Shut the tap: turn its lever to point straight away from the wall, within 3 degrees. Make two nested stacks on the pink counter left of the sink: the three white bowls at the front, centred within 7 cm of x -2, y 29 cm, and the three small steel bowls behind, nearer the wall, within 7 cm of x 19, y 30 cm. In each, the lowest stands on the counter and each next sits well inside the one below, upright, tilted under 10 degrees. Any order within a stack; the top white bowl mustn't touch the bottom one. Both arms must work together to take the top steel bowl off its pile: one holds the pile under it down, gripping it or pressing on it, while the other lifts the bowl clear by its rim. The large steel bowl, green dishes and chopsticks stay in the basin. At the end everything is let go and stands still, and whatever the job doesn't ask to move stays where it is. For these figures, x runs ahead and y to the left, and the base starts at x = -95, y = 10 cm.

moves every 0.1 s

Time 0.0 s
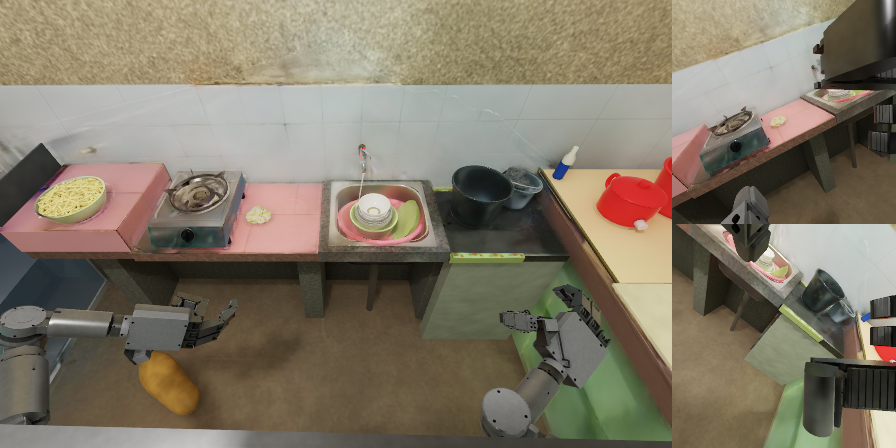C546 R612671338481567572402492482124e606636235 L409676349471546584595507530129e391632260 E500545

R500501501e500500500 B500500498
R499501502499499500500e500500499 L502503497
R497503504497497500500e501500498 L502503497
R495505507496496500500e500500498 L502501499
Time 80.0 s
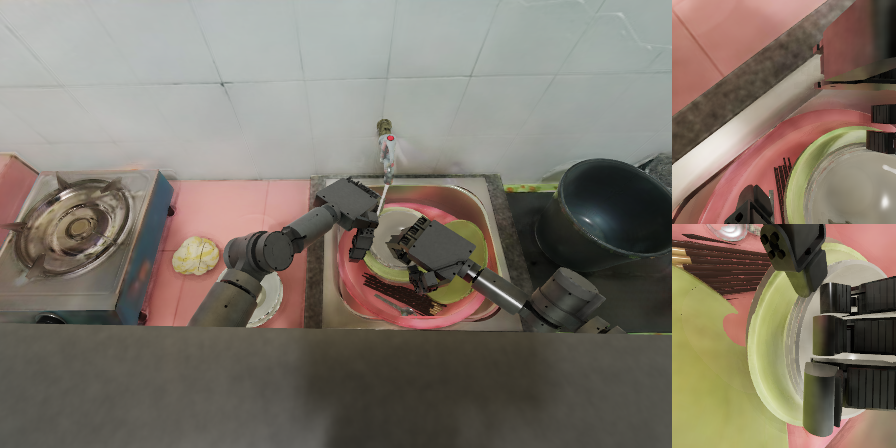C561 R540680320480598502531508405000e620626230 L508668334494592461514540591124e441614245 E500560

R500499500 L500503500
R500497500 L500503500
R500494500
R500492500 L500502500
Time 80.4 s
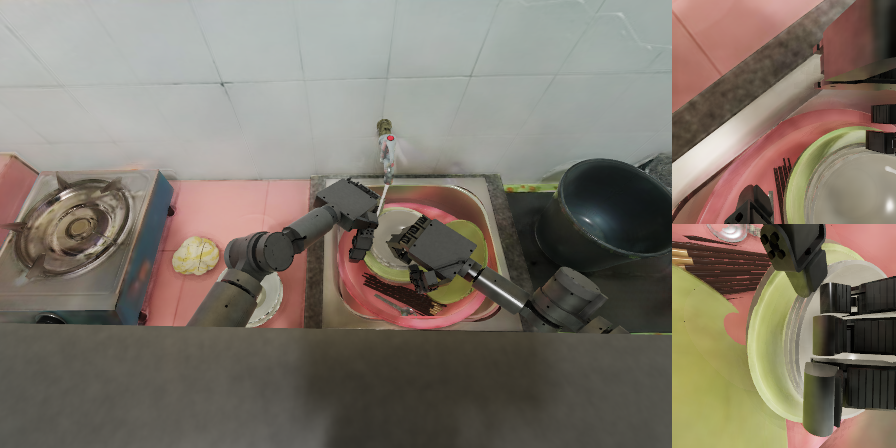C561 R540679320480598502531508405000e621626231 L508669334494592461514540591124e440614245 E500560

R500494500
R501496500
R500497500
hold
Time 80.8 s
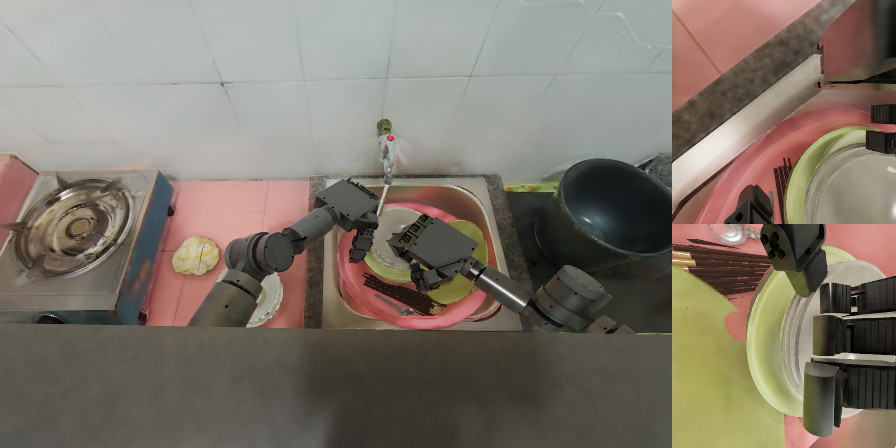C561 R540677320481598502531508405000e622626231 L508669334494592461514540591124e440614245 E500560

hold
hold
R500496499
R500492499 L500501500
R500484500
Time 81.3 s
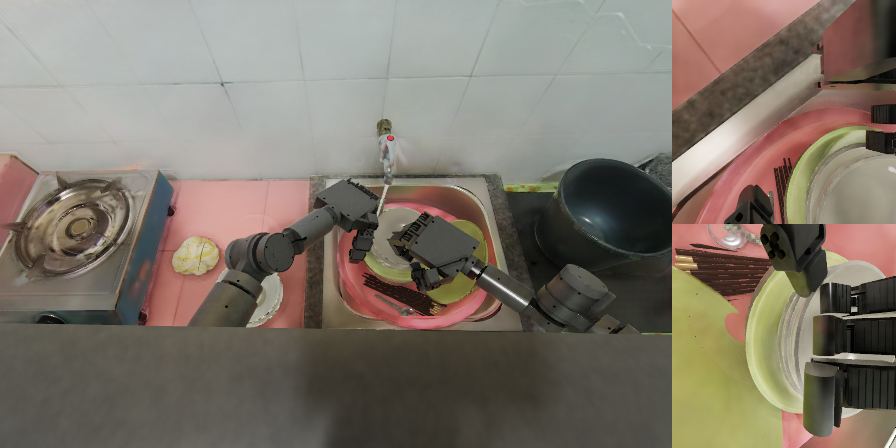C561 R540674320481598502531508405000e625625231 L508669334494592460514540591124e440614245 E500560

R501477500
R502473498
R502470497
R502473495
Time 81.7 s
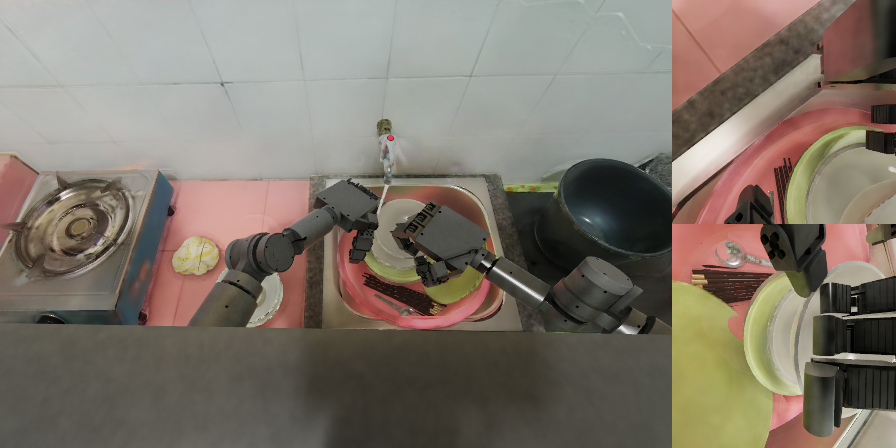C561 R540663319481598502531508405000e634621234 L508669334494592460514540591124e440614245 E500560

R502477494
R500483494500499500500 L499498501
R498488495 L498496501
R497493495500498500500 L497490501
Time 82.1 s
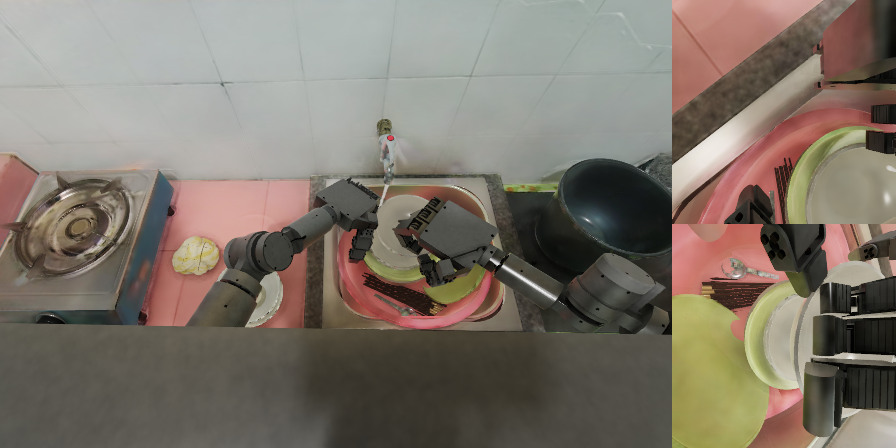C561 R540656316481598502532508406000e639618237 L508668334494592460515540590124e440614245 E500560

R497495495 L496483503
R497495496500498500500 L493475502
R496495496499497500500 L491468501499501499500
R497496496 L478465498e496503499
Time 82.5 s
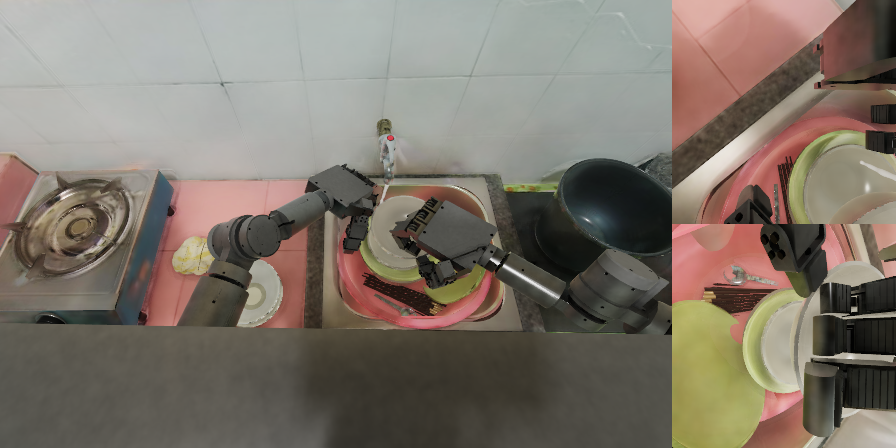C561 R538653315480598501535508407000e642616240 L504656334495591460516540590123e442614244 E500560

R497496496500498500500 L466465495498501498500
R496495495500497500500 L455467492498502498500
R496495496 L449467490498503497500
R495495496500498500500 L448467490497503497500
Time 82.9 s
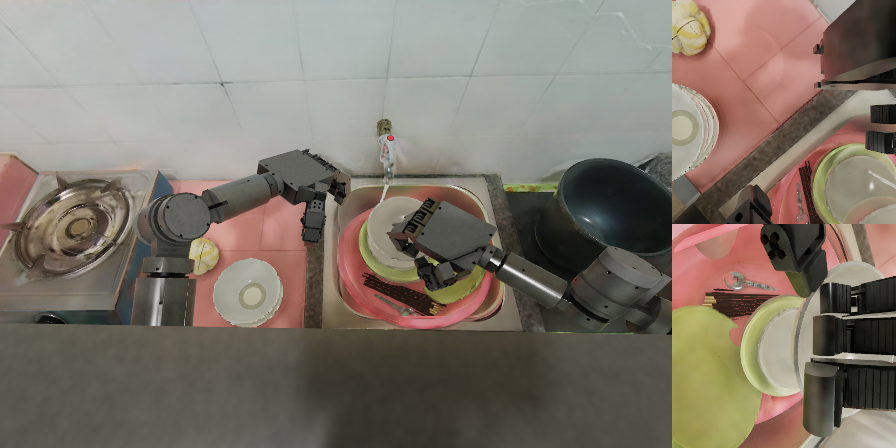C561 R537651313480598500538508408000e643615243 L484641331497590456520544588123e435618245 E500560

R494495496500497501500 L448467491497503498500e489505517
R484495497500497500500 L445471493499503497500e486505519
R474495497500496500500 L443475493500503496500
R462494498500495500500 L438482497502503496500
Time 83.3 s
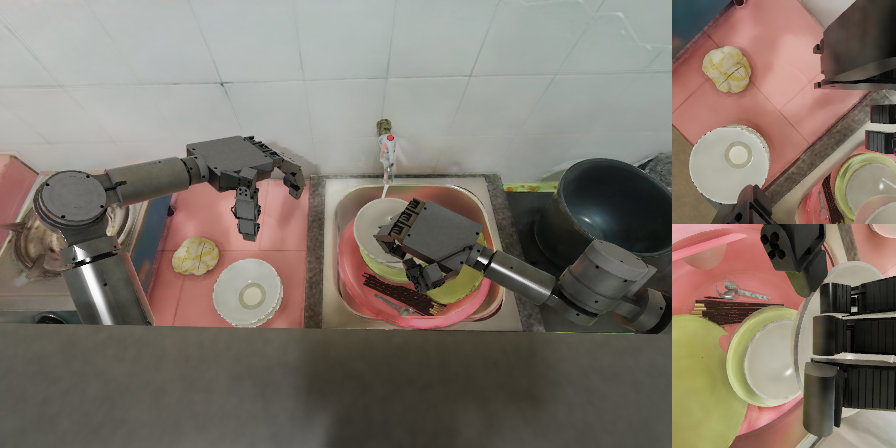C561 R528650311481598499544507410000e640615250 L459629328500589455527544586123e426621254 E500560

R453493498500495500500 L434488500503503495500
R449491498500494501500 L433491500503503495500
R447492499500494500500 L432492501504503495500
R448494503500495500500 L432492501504503495500e459499520
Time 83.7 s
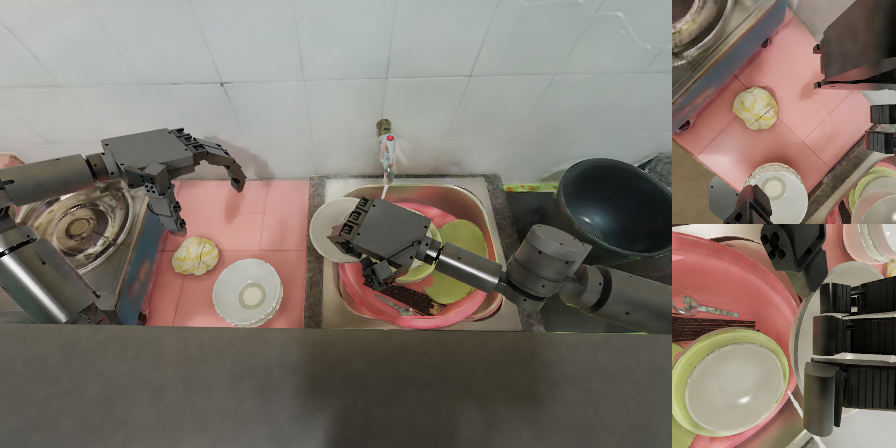C561 R506647311481598496551507414000e625616265 L429625329505591459534537587123e407623263 E500560

R450495507500495501500 L432492500504504495500e459495520
R454500512500496501500 L434492500504504495500
R457503517500497500500 L435492501504503495500
R460504521 L450494501503502496500
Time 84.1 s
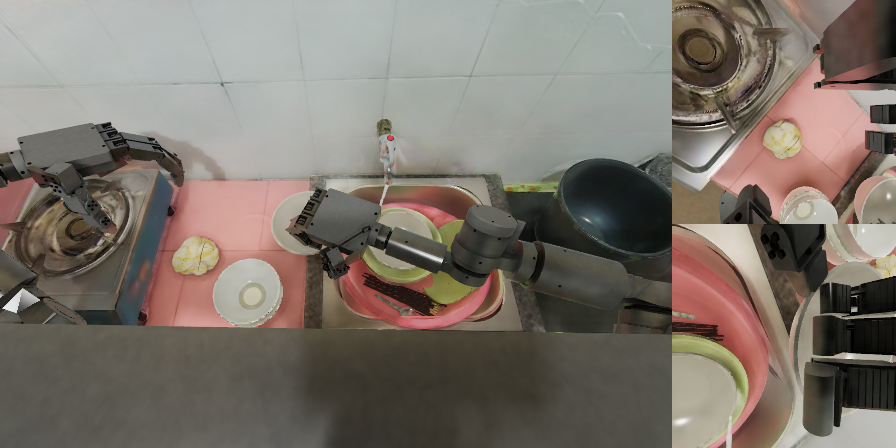C561 R487649318482598495555506417000e607615275 L401622330510593464540529587123e389621270 E500560

R461505523500498501500e457495510 L465495500502501498500e464494496
R461506523 L483498500e474498491
R461506523500498500500 L496499500
R465505520
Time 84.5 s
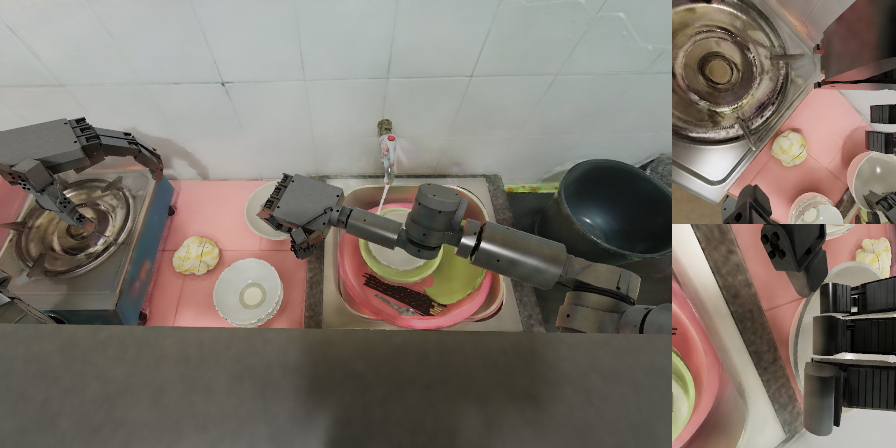C561 R471652329482598494557506418000e588611279 L395620331511594466541527587123e380619269 E500560

R470503517500498501500
R479502511 Le493501494
R486500506 Le492501493
R493500503
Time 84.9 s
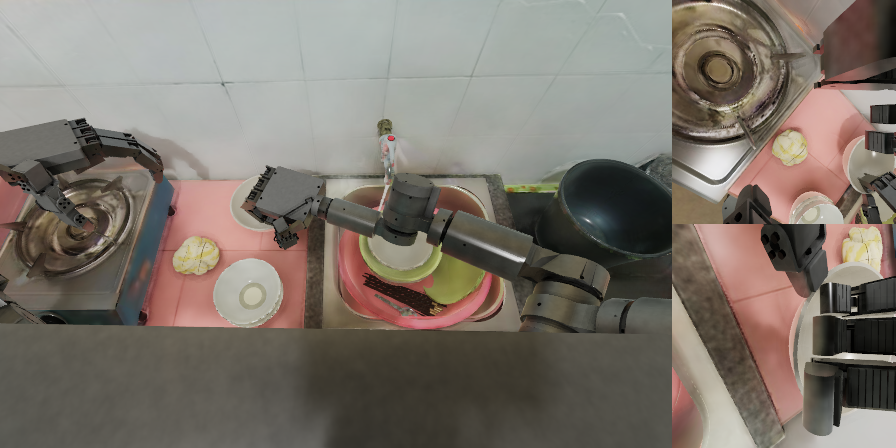C561 R464653333481598494558506419000e576607279 L395620330511593466542527587123e379619267 E500560

R498499500
R500500500
hold
hold
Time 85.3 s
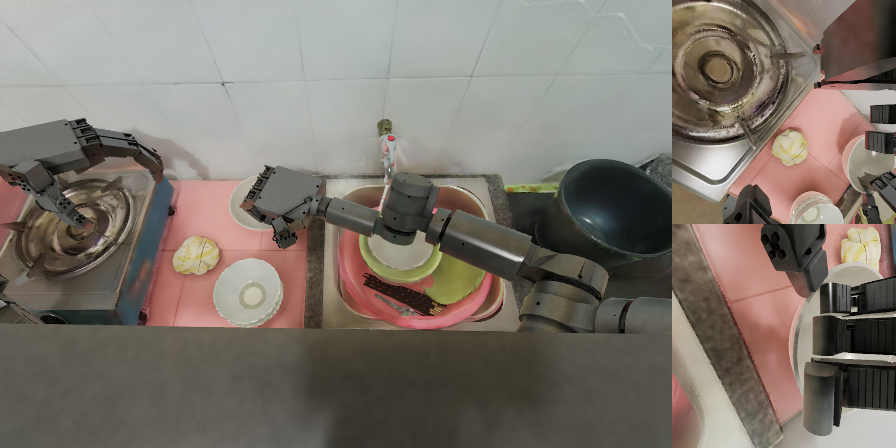C561 R463653333481598494558506419000e575607279 L395620330511593466542527587123e378619267 E500560

hold
hold
hold
R499505500
R498510500
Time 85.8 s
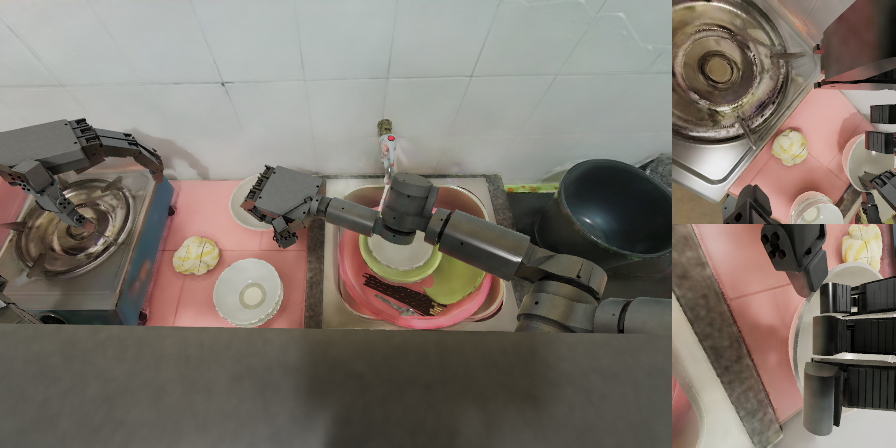C561 R463654334481598495558507419000e574607279 L395620330511593466542527587123e378619267 E500560

R498513499501500500500
R497516498
R498514499
R499511499
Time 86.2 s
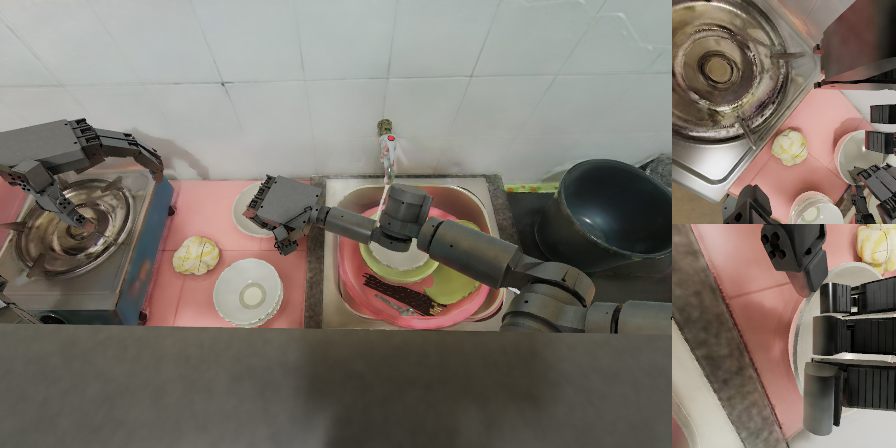C561 R463661334481598495558507419000e569606276 L395620330511593466542527587123e378619267 E500560

R499508499
R498505499
R499500500500500500514
R499495500500500500509
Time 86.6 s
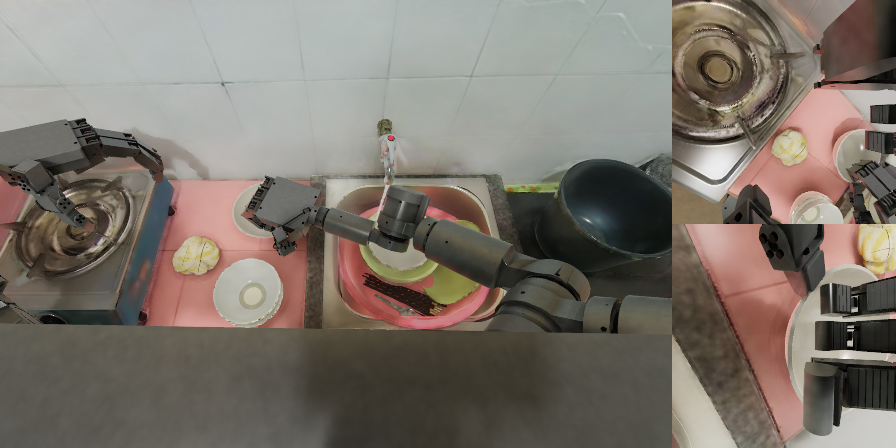C561 R462661334481598496559508420007e566604276 L395620330511593466542527587123e378619267 E500560

R501496501500500500510
R501497500500500500507
R500496501500500500512
R500497501500500500510
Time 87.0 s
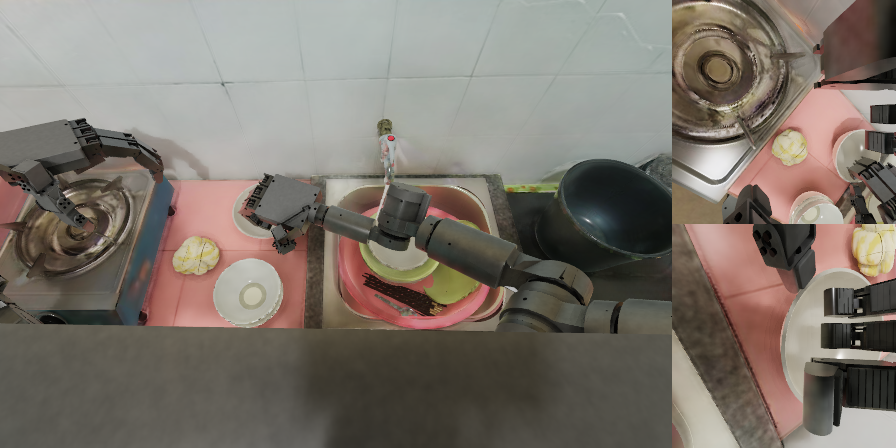C561 R462659334480598496559508420021e568605277 L395620330511593466542527587123e378619267 E500560

hold
hold
hold
hold
R500496500501500501500
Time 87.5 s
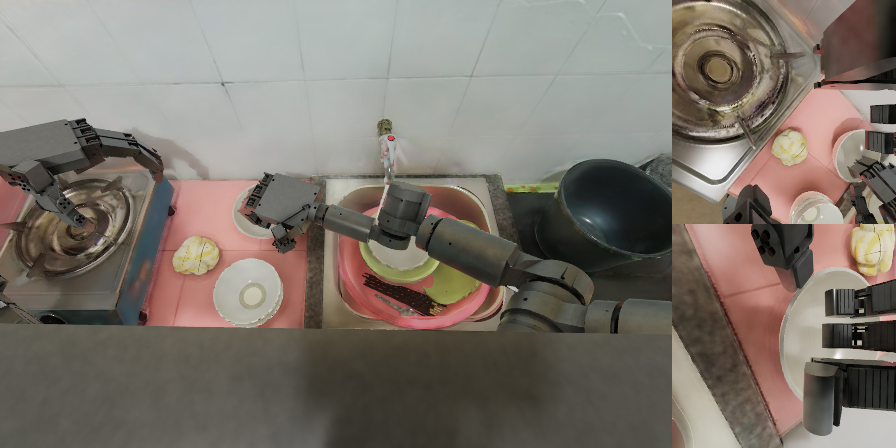C561 R462659334480598497559509420023e569606276 L395620330511593466542527587123e378619267 E500560

R501492500502500502500
R505486499505500503500
R508481497507501504500
R518483490506502503500
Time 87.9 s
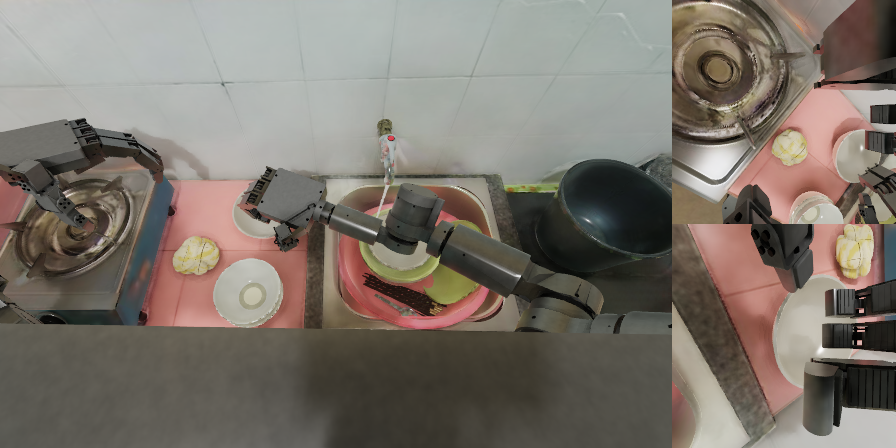C561 R465651333475597505557518420023e577612273 L395620330511593466542527587123e378619267 E500560

R529486483505502503500
R541494475503502502500
R550499470502503501500
R553504471501504500500
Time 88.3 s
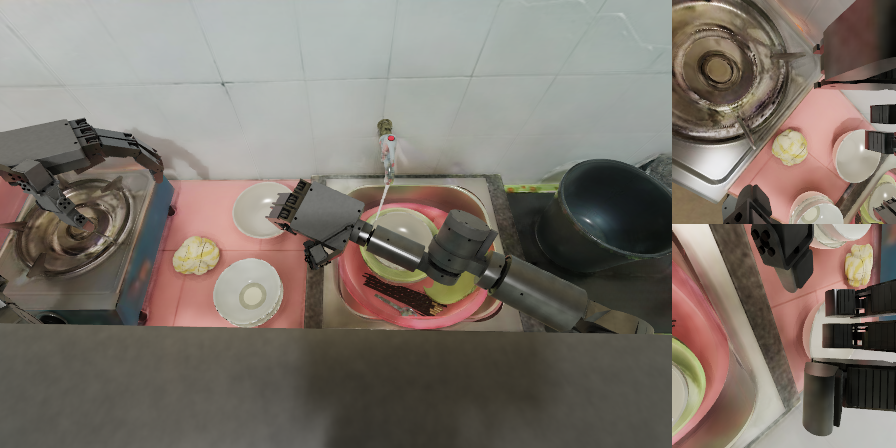C561 R482648322473596511553524419023e599622262 L395620330511593466542527587123e378619267 E500560

R554505473500504500500
R554508481499505500500
R554511488499506499500
R554513494499506499500
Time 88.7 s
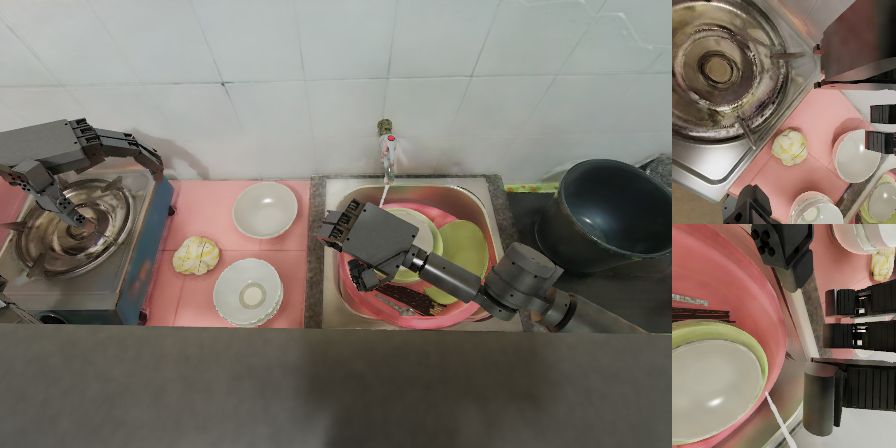C561 R506651314474596512547523415023e617626247 L395620330511593466542527587123e378619267 E500560

R554515498498506499500
R551517500497507499500
R549518501497507499500
R542522506495506498500
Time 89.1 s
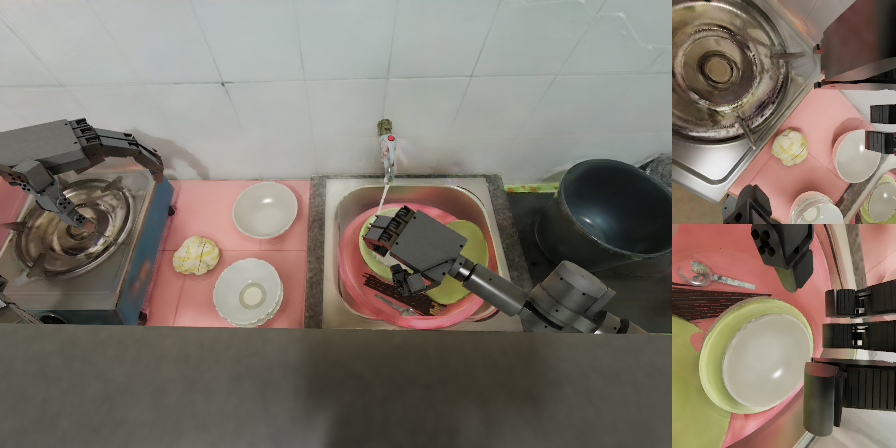C561 R528658315477597510538519409023e627624234 L395620331511593466542527587123e378619267 E500560

R536525509494506498500
R527524511494505498500
R520524512493504498500
R513517509496502499500
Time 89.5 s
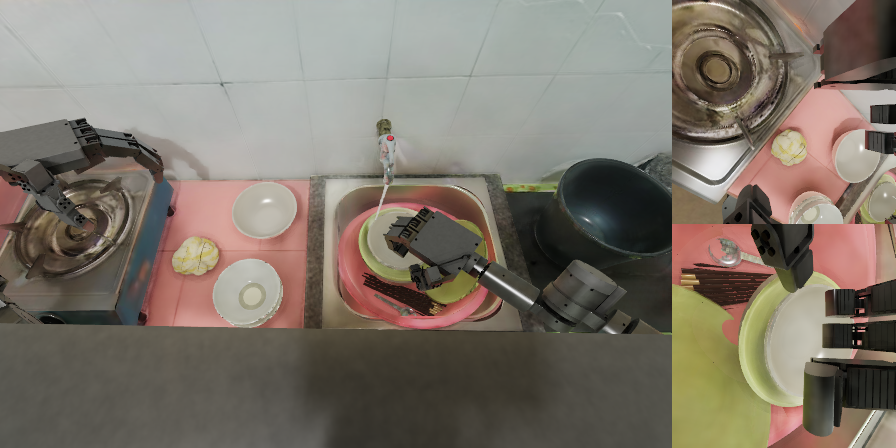C561 R539669319480598503532509406023e630623233 L395620330511593466542527587123e378619267 E500560

R508511506498501499500
R503505503
hold
hold
